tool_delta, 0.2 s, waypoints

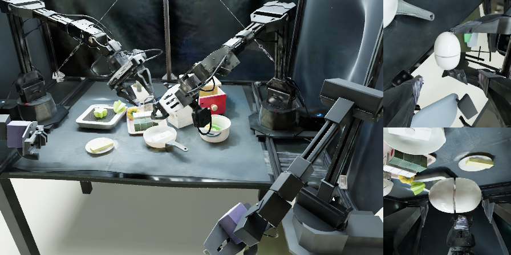R -96 427 810, -55 74 38, -54 2 -84, 57. L -144 391 830, 62 72 -30, 65 -69 -31, 59. Camera 598, 0 51 86, 100 0 0

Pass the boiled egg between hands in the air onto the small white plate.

R488510495497494501496 L499499500500500500501
